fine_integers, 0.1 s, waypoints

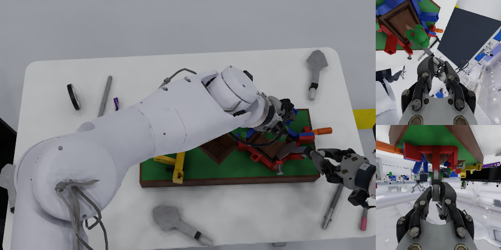R 403 -256 171, 58 58 -57, -70 71 1, 17. L 467 -174 244, 12 -66 -74, 39 -66 65, 23. Camera 139 72 1019, 39 -2 -92, -6 -100 0
40302,-25553,17113,-8371,20480,4463,1674,46698,-17367,24420,23506,5317,-366,2302

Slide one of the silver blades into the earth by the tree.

40424,-25317,16167,-8331,20551,4387,0,46696,-17348,24407,23510,5313,-382,2450
